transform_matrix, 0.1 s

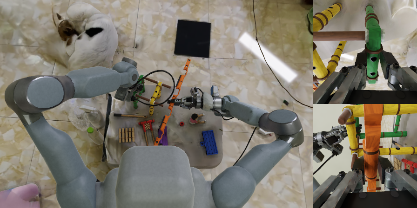R 439 -76 137, 5 100 1, 0 1 -100, 20. L 496 83 169, 24 -8 -97, 38 92 1, 20. Camera -4 -2 1285, 35 -1 -94, -1 -100 0
right matrix: 0.999 -0.004 0.050 0.439 -0.050 0.013 0.999 -0.076 -0.004 -1.000 0.013 0.137; gripper: 0.020
left matrix: -0.894 0.381 0.236 0.496 0.372 0.924 -0.084 0.083 -0.250 0.013 -0.968 0.169; gripper: 0.020

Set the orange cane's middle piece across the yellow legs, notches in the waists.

right matrix: 0.999 -0.004 0.049 0.439 -0.049 0.013 0.999 -0.076 -0.005 -1.000 0.013 0.137; gripper: 0.008
left matrix: -0.894 0.382 0.234 0.496 0.373 0.924 -0.083 0.083 -0.248 0.013 -0.969 0.169; gripper: 0.011
